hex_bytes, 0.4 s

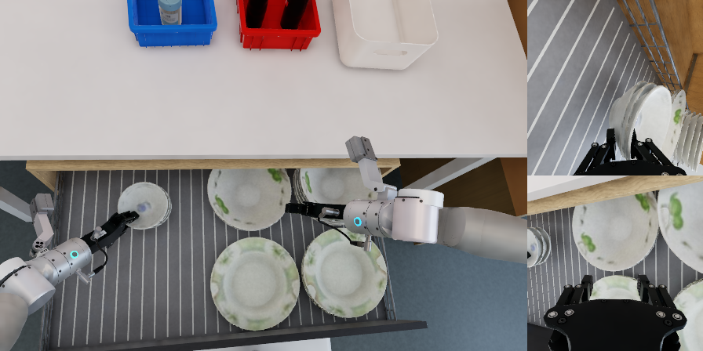R 201 716 182, -42 88 24, 91 42 3, 50. L -141 862 183, 52 63 58, 42 -78 47, 15. Camera 728, 16 93 32, 99 -17 0

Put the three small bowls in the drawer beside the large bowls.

8008008008008008004BD8147358E2800800800FFF
